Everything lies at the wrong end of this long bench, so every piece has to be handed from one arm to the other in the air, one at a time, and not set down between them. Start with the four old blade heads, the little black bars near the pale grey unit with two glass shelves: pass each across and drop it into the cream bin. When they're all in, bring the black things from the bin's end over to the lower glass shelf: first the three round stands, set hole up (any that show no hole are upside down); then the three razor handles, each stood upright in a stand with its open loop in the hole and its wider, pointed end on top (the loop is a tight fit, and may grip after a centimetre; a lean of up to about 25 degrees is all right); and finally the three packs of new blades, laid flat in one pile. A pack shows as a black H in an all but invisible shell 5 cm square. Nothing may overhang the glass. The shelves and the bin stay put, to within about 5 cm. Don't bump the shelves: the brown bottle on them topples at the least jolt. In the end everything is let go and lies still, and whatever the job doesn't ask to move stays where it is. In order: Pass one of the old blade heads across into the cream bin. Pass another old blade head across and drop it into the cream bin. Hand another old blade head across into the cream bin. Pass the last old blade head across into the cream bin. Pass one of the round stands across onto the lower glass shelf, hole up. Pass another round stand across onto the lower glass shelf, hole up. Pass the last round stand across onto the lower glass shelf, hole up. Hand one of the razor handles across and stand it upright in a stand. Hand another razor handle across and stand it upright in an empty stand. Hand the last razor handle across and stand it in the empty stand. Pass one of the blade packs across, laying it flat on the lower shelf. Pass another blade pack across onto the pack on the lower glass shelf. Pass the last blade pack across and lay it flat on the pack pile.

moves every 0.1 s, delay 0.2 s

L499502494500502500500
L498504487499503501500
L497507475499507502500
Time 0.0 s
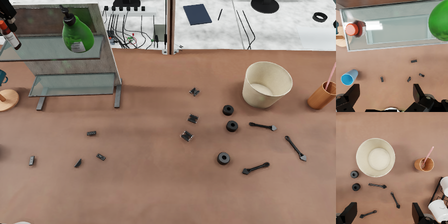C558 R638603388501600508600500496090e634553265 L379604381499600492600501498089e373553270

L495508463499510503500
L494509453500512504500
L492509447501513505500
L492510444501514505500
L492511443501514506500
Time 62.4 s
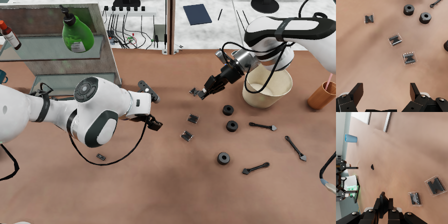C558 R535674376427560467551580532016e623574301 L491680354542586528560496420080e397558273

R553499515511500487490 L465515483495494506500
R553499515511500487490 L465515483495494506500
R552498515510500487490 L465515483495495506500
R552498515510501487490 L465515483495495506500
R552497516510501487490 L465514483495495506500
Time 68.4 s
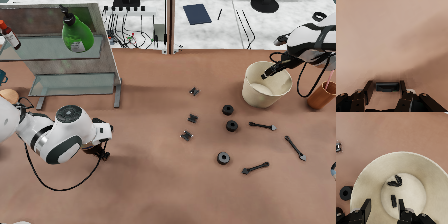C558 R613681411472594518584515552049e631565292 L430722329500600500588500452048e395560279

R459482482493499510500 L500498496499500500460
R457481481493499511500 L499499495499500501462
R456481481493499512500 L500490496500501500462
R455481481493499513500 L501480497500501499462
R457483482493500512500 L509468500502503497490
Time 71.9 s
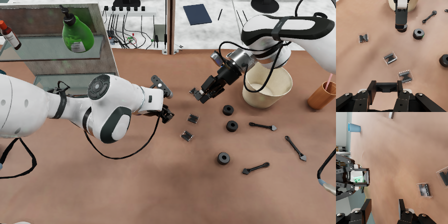C558 R532672369430556456549583528049e622575303 L505677360550581531555498417039e402562279

R477496500498503507500 L522504510503503498490
R479496502498504506500 L520505509502503498490
R481495503499504506500 L516506506502503499490
R482496504499504506500 L516506505502503499490
R481496504500504506500 L515506505502503499490
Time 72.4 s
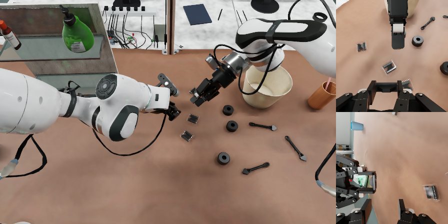C558 R528673367429554454547584527049e620577304 L511677363553579532553499415039e405565283

R481497504500504506500 L516506505502503499490
R481498504500504505500 L516506505502503499490
R482498506500505505500 L513506505502503499490
R484497507500505505500 L511506504
R485496508500505505500 L508506503
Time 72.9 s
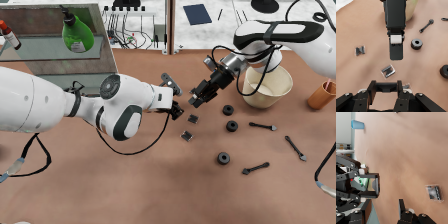C558 R526674365429553453546585526049e620577304 L514676364554577532552499415039e406567284

R486496509500505505500 L507506503
R486495509500505505500 L506506502
R486495509500505505500 L506506502
R486495508500505505500 L506506502
R486496508500505505500 L506506502
R486496508500505505500 L506506502
R486496508501505505500 L506506502
R486495508501505505500 L505504502
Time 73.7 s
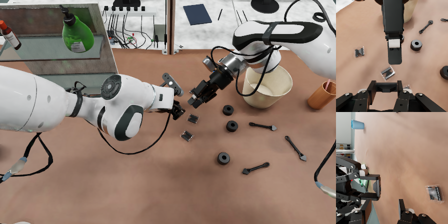C558 R525674365429553453546585526049e620578304 L515677364555577533551500414039e407568285

R486495508501505505500 L503502501
R486495508500505505500
R486495508500505505500
R486495508500505505500
R486495508501505505500
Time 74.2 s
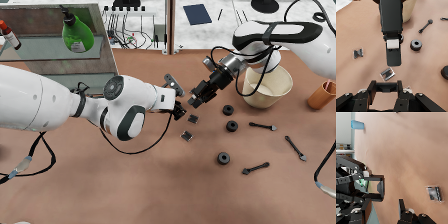C558 R525674365429553453546585526049e620578304 L517678365555577532550500413039e408569286

R486495508501505505500
R489497506501504504500
R491497505500503504500
R492498505500503504500
R492498505500503504500
R492497505500503504500
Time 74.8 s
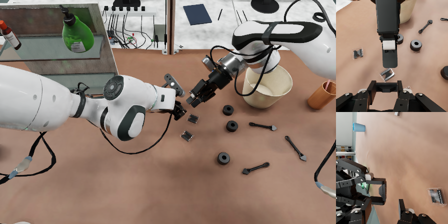C558 R524674366428552454545585526049e619578304 L517678365555577532550500413039e408569286

R492497505501503504500
R492496505501503504500
R493496505501503504500
R493496505501503504500
R493496505501503504500
R493497505501503504500
R493497505501503504500
R495498504501502503500
R496498503501501503500
R496498503501501503500
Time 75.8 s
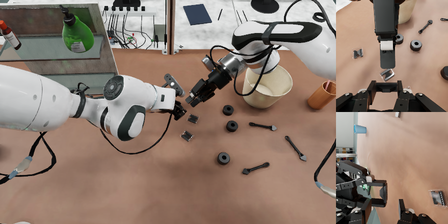C558 R523673367427551455545586524049e619578305 L517678365556577532550500413039e408569286

R496498503501501503500
R496499503501501503500
R496498503501501503500
R497499503
R497499503
R497499503
R497499503
R498500502
hold
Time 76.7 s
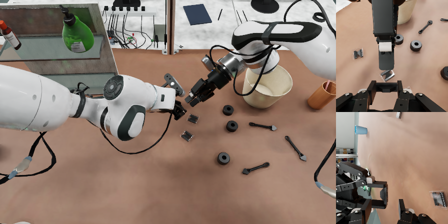C558 R522673367426551455545586524049e619578305 L517678365556577532550500413039e408569286

hold
hold
hold
hold
hold
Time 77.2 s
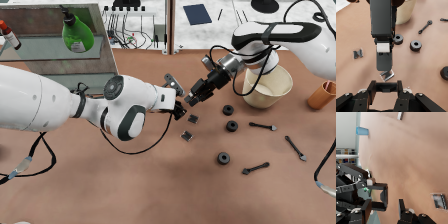C558 R522673367425550456543587525049e619578305 L517678365556577532550500413039e408569286

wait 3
R495503496
R490506493
R491506493
R490508491
R491508491
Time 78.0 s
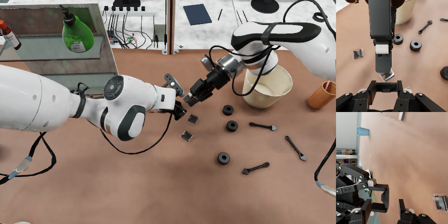C558 R520673367425549456542587525049e619578305 L517678365556577532550500413039e408569286

R491508490
R491508490
R491508490
R492508490
R493508490
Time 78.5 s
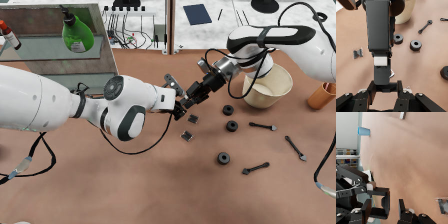C558 R517675366424548456542588524049e619579306 L517678365556577532550500413039e408569286

R494507490
R496506492
R498505493
R499504495
R500503495
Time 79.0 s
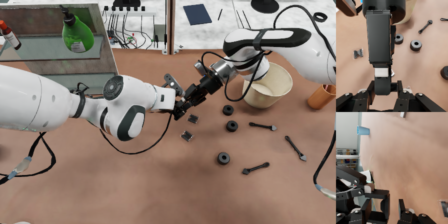C558 R514677364424548456542588524049e617580306 L517678365555577532550500413039e408569286

R500503495
R500503495
R500503495
R500503495
R500503495
R501502496
R502500498
R503499499
R504498500
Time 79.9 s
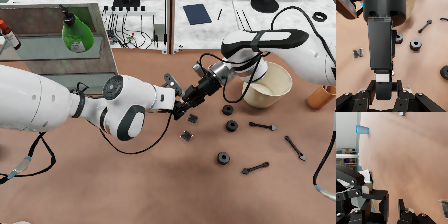C558 R513678363425549456542587524049e617580306 L517678365555577532550500413039e408569286

R504497500
R503497500
R503497500
R503497499
R502498499
R502498499
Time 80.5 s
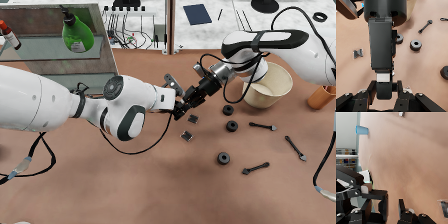C558 R514678363425549456543587525049e617580306 L517678365555577532550500413039e408569286

R502499499
R502499499
R501499499500500499460
R501499499500500499460
R501498499500500499460
R501498499500500499469
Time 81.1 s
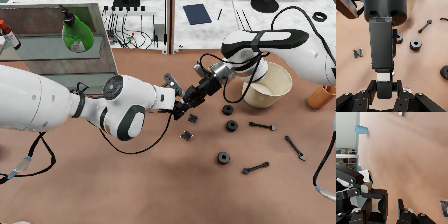C558 R514678363425549456543587525039e617579305 L517678365555577532550500413039e408569286

R503500500501500499484
R503500500500500499485
R503500500500500499485 L501500500500500500540
R503500500 L500500500500500500540
R503500500 L500500500500500500540
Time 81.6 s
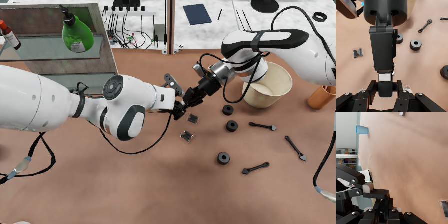C558 R513677362425549456543587525016e617579305 L517678365555577532550500413039e408569286

R503500500 L500500500500500500539
R502500500 L496495498500500500527
L493489496500500500515
R506496502 L483481491498498502500
R511493505 L474476487496496504500
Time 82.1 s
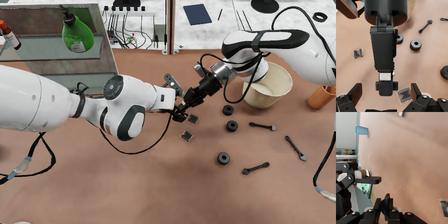C558 R514678363425549456543587525016e617579305 L517677365555577532550500413085e407568285

R521490511502500498490 L466475485492492507500
R531487514502500498490 L464477484490489509500
R540488516504500496490 L466482484489487511500
R546490516505499494490 L469489487489486512500
R550495515507499492490 L472496491489486512500
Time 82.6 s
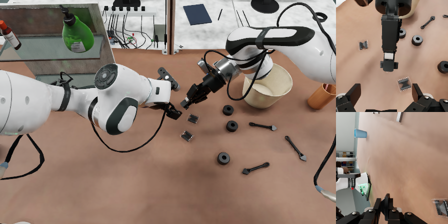C558 R518676367424552460545586526016e618578304 L508670362548583530556497417086e403562276

R551498513508498491490 L474501494489487512500
R550500513509498490490 L477502497489486512500
R550502514509499490490 L480501500490486512500
R549503515509499490490 L482501500494484511500
R549504516510500489490 L483501499498483510500
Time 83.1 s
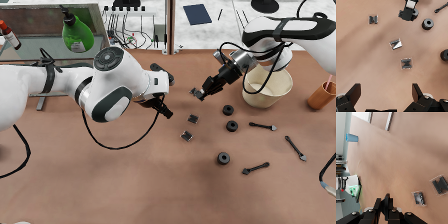C558 R534673375428561467552579532016e622573300 L497667356530593522570494429086e398558270

R549504516510500489490 L486503497504482507500
R549504517510500489490 L489503494508482504500
R549503516510500489490 L492504492512483501500
R550503517509499489490 L493505490515485499500
R550504517509499489490 L496505490517488496500
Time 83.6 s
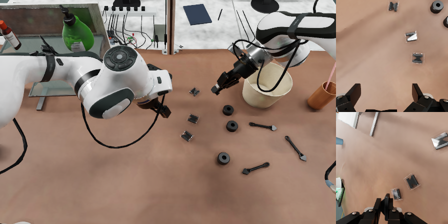C558 R551673383434571478561569539016e624568295 L491668355515595526585501447086e398557268

R549504518509500489490 L499505490518489495500
R549504518510500489490 L501505489519491494500
R549504518510500489490 L503504489519492494500
R549505517509500489490 L505504488519493493500
R549505517509500489490 L507504488518494493500
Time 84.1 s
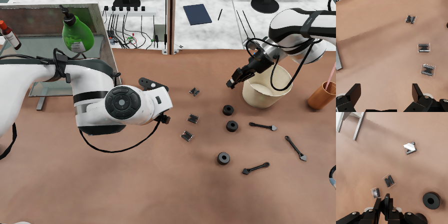C558 R567673391441580489569557544016e627566292 L488669352511587549593509464086e396555265

R548507517509499488490 L507504489518495493500
R548508518509499488490 L506504490519495494500
R547509518509499488490 L506504491519495494500
R547510518509500488490 L507505491519495495500
R547512518508500488490 L509507490520495495500
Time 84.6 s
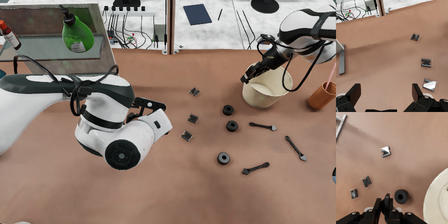C558 R584674398451587501577543548016e629564290 L489670349511571569597508476086e397555262

R547512518508500488490 L511509490520496495500
R546513518508499488490 L513512490520496495500
R542513517507499489490 L514514491518497495500
R533512512505498491490 L514513493514499497500
R527512511504498492490 L514513495513500497500
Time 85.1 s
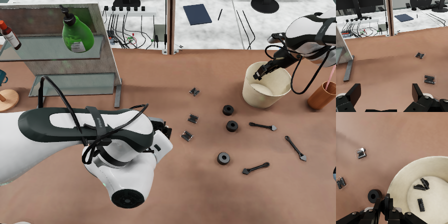C558 R600677406462591513582527549016e630563289 L489669346508551586599506487086e401556259

R524512510504498493490 L514511496511500497500
R521512510503498493490 L514510497511500497500
R519512509502498493490 L516510496509501498500
R516511508501498494490 L517510497508502499500
R514511508501498495490 L518510497508502498500
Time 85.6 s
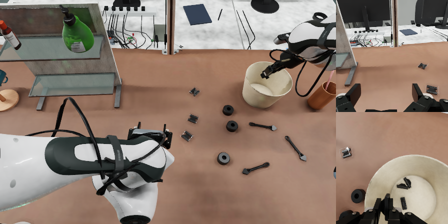C558 R608678409467592519584520550016e631563289 L489670344505538592600504493086e407558258

R513511509501498495490 L518510497508502498500
R513512509501498495490 L518511497509502498500
R513512508501498495490 L518512496508502498500
R510511507500497495533 L518513496508502498500
R508510505500497496533 L518513496508502498500
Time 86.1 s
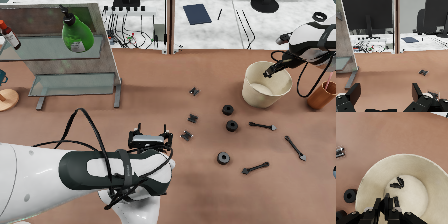C558 R613679411470593522586515549016e631564290 L489670343503529596600502496086e411561257

R506509505499497496533 L518513497506502499500
R505509505499497496522 L518512497504503499500
R505509505499497496510 L517512498502503500500
R504509505499498497500 L515511499502504500500
R504509505499498497500 L514510499501504500500
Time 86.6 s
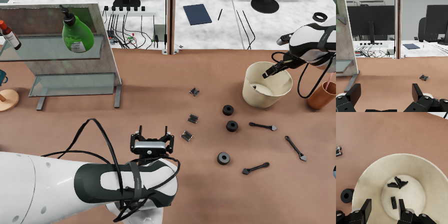C558 R614680411471593523586514550049e631564290 L490671342502522597600500498086e415563256

R504509505499498497500 L514511498501504500500
R504509505499498497500 L514511498501504500500
R504509505499498497500 L514511498501504500500
R504509505499498497500 L514511498501504500500
R503508505499498498500 L514511498501504500500
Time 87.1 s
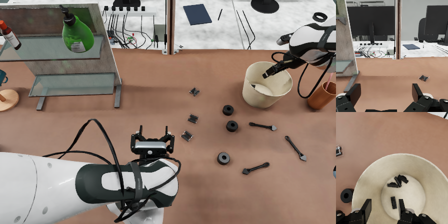C558 R614680411472593523585514550049e631564290 L490670343501522598600500498086e416563256

R501505506 L512511499
R499501506 L509509500
R498499506 L505506502
R497498505 L503502502
R497498504 L501500502
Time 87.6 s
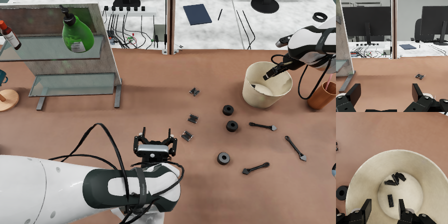C558 R616682411474594521585512551049e631565291 L493673342505521598600501495086e418564255

R497498504 L500499502
R497498504
R497498504
R497498504
R497498503
R497499503
R498500502
hold
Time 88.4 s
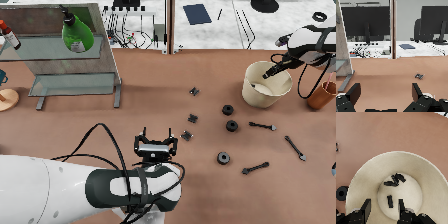C558 R615682412473594522585512552049e631565292 L494673342505521598600501495086e419565256

hold
hold
hold
hold
hold
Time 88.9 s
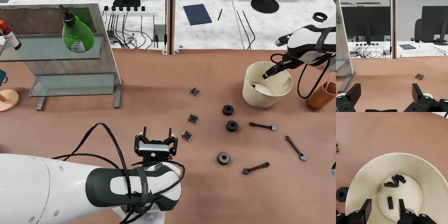C558 R615682412473594522585512552049e632565292 L494673342505521598600501495086e419565256

hold
hold
R502491494499500500540
R504482490499500499540
R501479477499499498538
R498477464499498497526
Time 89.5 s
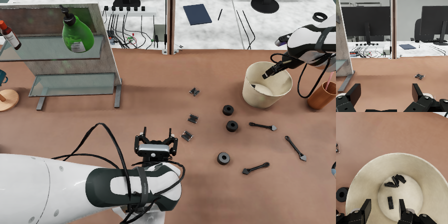C558 R615682413473594521585512552050e632565292 L494673342505521598600501495086e419565256

R493484452498497496513
R488492442498497495500
R485499438498496495500
R483503437498496495500
R484504439499496495500
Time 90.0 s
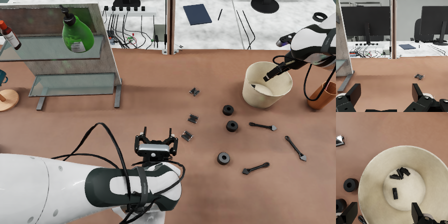C558 R614677404477596518583511554088e631561285 L494673342505521598600500495086e418565256

R486504441500497495500
R485505443500497494500
R484506445500496494500
R481509448500496494500
R478511450500496495500
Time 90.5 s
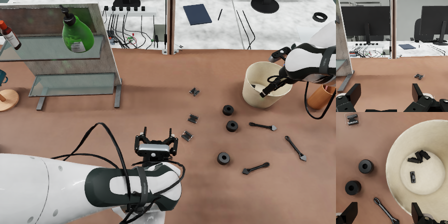C558 R607681385482598511581508558088e630556275 L494673342505521598600500495086e418565256

R476516456500496495500
R474520460500495495500
R472524469500495495500
R470527476500495495500
R469532486500496495500
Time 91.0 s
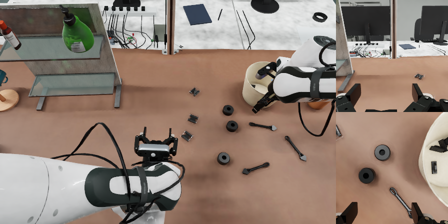C558 R598687371489599506578505563088e627555271 L494673342505521598600500495086e418565256

R468537493499496496500
R468541499499496496500
R468543503498496497500
R471543506499496497500
R475541507499497498500
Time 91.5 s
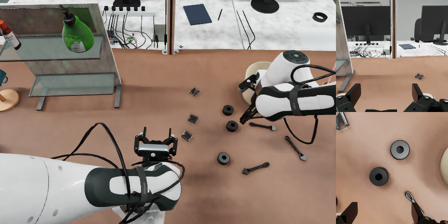C558 R588696365495600503575502567088e624557275 L494673342505521598600500495086e418565256

R481534506500497498500
R486529505
R491523504
R493519503501499499500
R495516502
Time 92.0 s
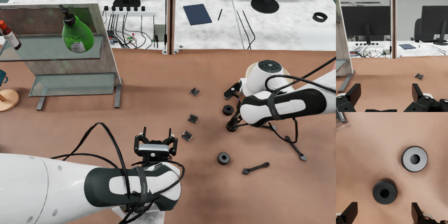C558 R580711366498600499572502570088e619565288 L493673342505521598600500495086e418565256

R496514503
R497510503
R498509502
R499509502502499499500
R499510502
